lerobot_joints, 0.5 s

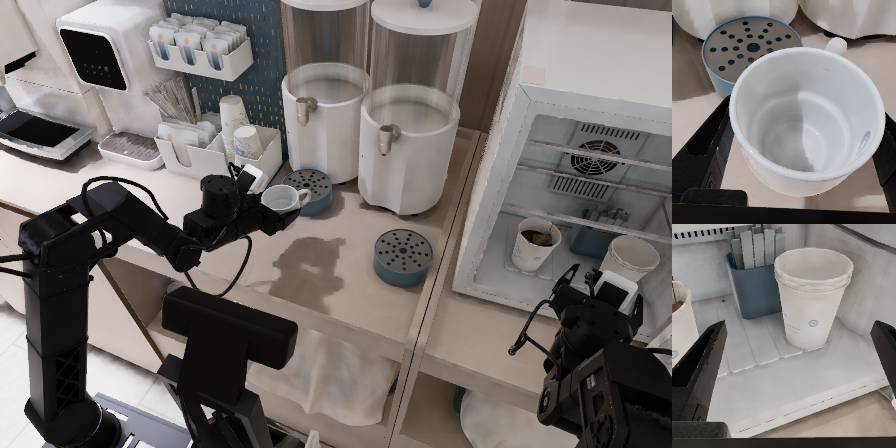R joints -4 112 -29 -80 -15 0, 446 -407 150, 94 -33 -6, -33 -95 0, 91. L joints -18 113 -46 -51 0 -1, 470 180 117, 91 -29 -31, -31 -95 -1, 74. Camera -83 -147 722, 64 24 -73, 35 -94 -1
{"right_j1.pos": -3.9, "right_j2.pos": 111.6, "right_j3.pos": -29.3, "right_j4.pos": -79.6, "right_j5.pos": -15.3, "right_j6.pos": 0.4, "right_grip.pos": 90, "left_j1.pos": -17.6, "left_j2.pos": 113.5, "left_j3.pos": -46.2, "left_j4.pos": -50.7, "left_j5.pos": -0.4, "left_j6.pos": -0.6, "left_grip.pos": 74}

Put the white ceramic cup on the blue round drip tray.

{"right_j1.pos": -4.9, "right_j2.pos": 111.6, "right_j3.pos": -29.7, "right_j4.pos": -78.0, "right_j5.pos": -17.1, "right_j6.pos": 0.4, "right_grip.pos": 91, "left_j1.pos": -17.6, "left_j2.pos": 113.5, "left_j3.pos": -46.2, "left_j4.pos": -50.7, "left_j5.pos": -0.4, "left_j6.pos": -0.6, "left_grip.pos": 70}
